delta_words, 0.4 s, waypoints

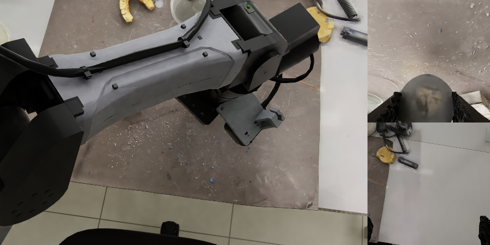R 354 408 282, -2 88 48, 100 1 1, 94. L 8 665 301, -25 92 29, -66 6 -74, 45. Camera 715, -2 94 35, 100 2 0

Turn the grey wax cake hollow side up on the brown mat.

R right 0 L left 30 up 9 away 2 tipaway 8 cw 5 tipleft 13 close 2
